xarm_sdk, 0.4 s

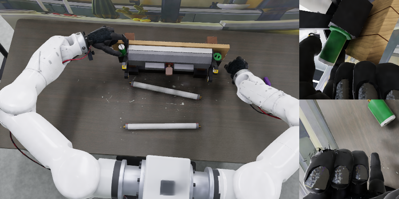R 565 -347 52, 8 -25 -97, -96 -28 0, 61, tips -23 -116 208, -14 -192 202, 2 -128 109, 15 -127 98, 24 -125 89. L 514 186 287, -43 -80 -42, 88 -48 1, 29, tips -15 139 192, -7 172 187, -18 123 105, -6 123 92, 0 126 80. Camera -41 48 1253, 34 1 -94, 7 -100 1
right.set_servo_cartesian([565.1, -347.0, 51.9, -179.8, -15.0, -73.5])
right.set_gripper_position(574)
right.move_thumb(-23.5, -116.3, 208.1)
right.move_index(-13.8, -192.3, 202.3)
right.move_middle(2.3, -128.3, 109.4)
right.move_ring(15.1, -127.2, 97.9)
right.move_little(24.3, -125.1, 89.4)
left.set_servo_cartesian([513.6, 185.9, 287.2, 178.5, 65.1, 59.8])
left.set_gripper_position(277)
left.move_thumb(-15.3, 138.7, 192.3)
left.move_index(-7.4, 172.0, 186.9)
left.move_middle(-18.2, 122.7, 104.9)
left.move_ring(-6.2, 123.0, 92.4)
left.move_little(-0.3, 126.0, 80.1)

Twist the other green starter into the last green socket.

right.set_servo_cartesian([566.9, -351.3, 46.6, -179.9, -15.1, -73.5])
right.set_gripper_position(318)
right.move_thumb(-11.0, -126.2, 206.8)
right.move_index(-5.1, -182.3, 200.1)
left.set_servo_cartesian([514.2, 186.7, 288.8, 178.0, 65.1, 59.4])
left.set_gripper_position(307)
left.move_thumb(-14.5, 139.3, 192.0)
left.move_index(-7.0, 171.2, 186.5)
left.move_ring(-6.0, 123.0, 92.6)
